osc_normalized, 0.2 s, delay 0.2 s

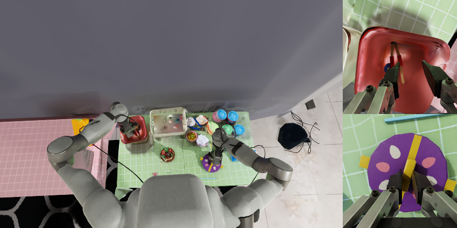R 254 -274 47, -30 5 -95, 15 99 0, 18. L 455 265 163, -7 -1 -100, -46 89 2, 33. Camera 69 -4 1486, 36 0 -93, -4 -100 -1

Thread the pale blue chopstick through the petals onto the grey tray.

[-0.014, 0.034, 0.089, 0.010, 0.003, -0.131, 0.39, -0.073, -0.032, 0.019, -0.050, 0.005, 0.169, 0.51]
